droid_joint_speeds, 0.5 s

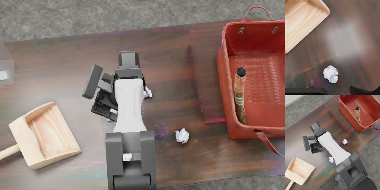R joints -21 98 68 -51 -29 -71, 317 -75 69, 30 40 -87, 78 -62 -1, 73. Camera -55 8 1050, 36 -16 -92, -41 -91 0

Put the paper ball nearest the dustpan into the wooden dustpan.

[0.09, 0.13, -0.17, 0.35, 0.01, 0.10, 0.11]
